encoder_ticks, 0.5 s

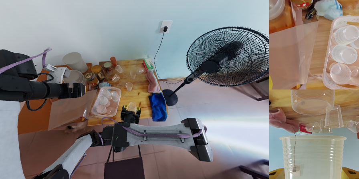R joints 86 125 106 -84 57 -74, 168 65 160, 82 -19 -54, 23 97 0, 53. L joints 18 68 84 -80 9 17, 238 363 288, 46 -1 -89, -1 -100 1, 94. Camera 46 73 638, 46 -6 -89, -6 -100 3
3022,3474,3254,1095,2691,1204,53,2258,2821,3002,1138,2150,2236,94

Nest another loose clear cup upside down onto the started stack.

3017,3478,3239,1113,2716,1194,48,2258,2821,3002,1138,2150,2236,94
